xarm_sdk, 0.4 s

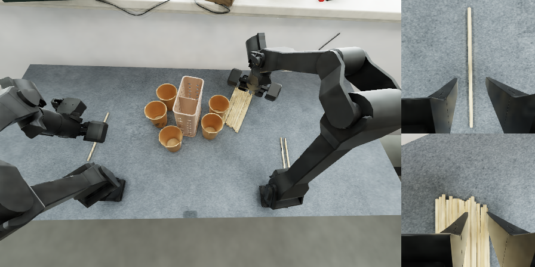R 401 -212 42, 36 -16 -92, -38 -92 1, 21. L 177 359 45, 25 -3 -97, -9 -100 1, 36. Camera -27 -2 546, 41 -3 -91, 4 -100 5
right.set_servo_cartesian([401.3, -212.1, 42.2, 179.2, -23.4, -22.1])
right.set_gripper_position(212)
left.set_servo_cartesian([177.0, 359.1, 45.5, 179.5, -14.3, -5.1])
left.set_gripper_position(354)

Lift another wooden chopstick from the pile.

right.set_servo_cartesian([406.6, -214.8, 38.5, 178.8, -23.5, -21.4])
right.set_gripper_position(61)
left.set_servo_cartesian([176.9, 359.3, 45.3, 179.5, -14.3, -5.1])
left.set_gripper_position(353)
